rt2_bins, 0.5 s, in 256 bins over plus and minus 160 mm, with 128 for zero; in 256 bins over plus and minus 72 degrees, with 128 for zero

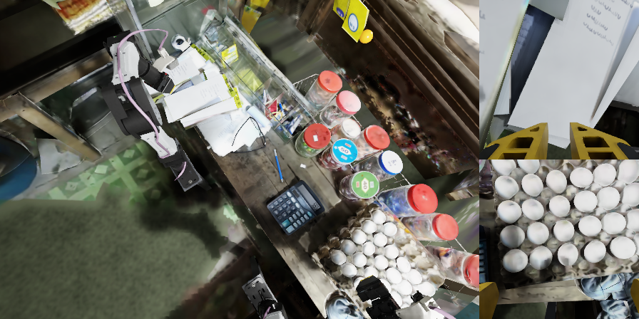R 278 -354 303, 47 -1 -88, 1 -100 2, 94. L 124 546 119, 33 -22 -92, 32 -89 32, 15. Camera 96 18 955, 12 18 -98, 84 -54 0

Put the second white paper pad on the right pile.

0 128 128 128 128 128 128 0 52 166 120 83 104 192 170
